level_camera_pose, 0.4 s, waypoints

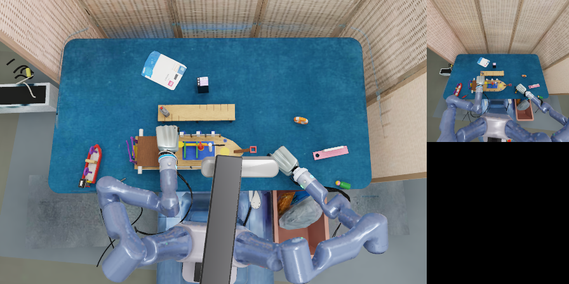R 275 1374 149, -3 100 -6, -80 1 59, 32, tips -34 80 132, -32 136 132, -28 83 92, -42 84 79, -72 98 93. L -158 1251 214, 9 100 -1, 1 1 100, 39, tips 18 78 125, 15 138 128, 15 85 84, 29 85 71, 58 99 87. Camera 1422, 0 99 17, 100 0 0
R569843287497600494420501559032t500500500i500500500m500500500r500500500l500500500 L460813303509600499501501600039t500500500i500500500m500500500r500500500l500500500

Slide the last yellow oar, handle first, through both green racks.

R568853287498600494418502558030 L460813303509600499501501600045t500501500
